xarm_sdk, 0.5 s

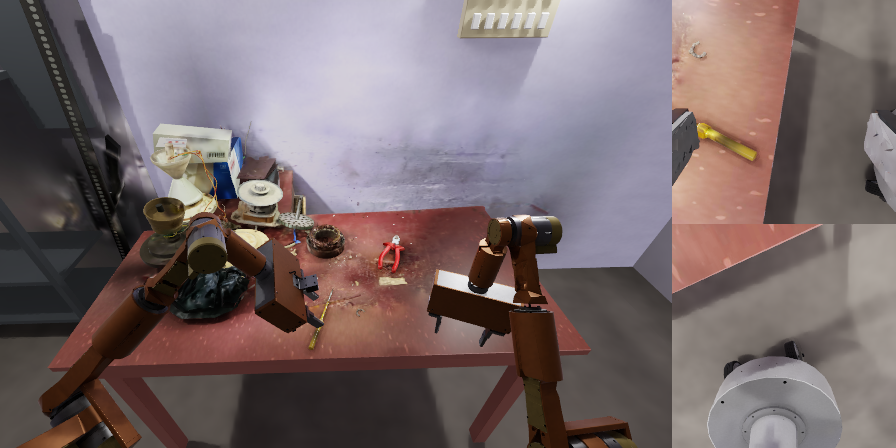R 606 -260 139, 0 0 -100, -35 -94 0, 84. L 615 48 213, 11 -54 -83, -98 -18 -1, 59. Base. Head 0 38. Camera 205 2 747, 79 0 -61, 0 -100 0
right.set_servo_cartesian([606.0, -260.3, 138.6, 179.8, -0.2, -20.4])
right.set_gripper_position(849)
left.set_servo_cartesian([615.0, 48.5, 212.7, -179.4, -33.7, -79.9])
left.set_gripper_position(599)
base.move(0.0, 0.0, 0.0)
head.move(0.0, 38.0)

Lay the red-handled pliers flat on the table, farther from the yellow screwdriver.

right.set_servo_cartesian([606.1, -260.6, 138.5, 179.8, -0.2, -20.4])
left.set_servo_cartesian([615.2, 48.6, 212.7, -179.3, -33.7, -79.9])
left.set_gripper_position(596)
base.move(23.4, 4.4, 0.0)
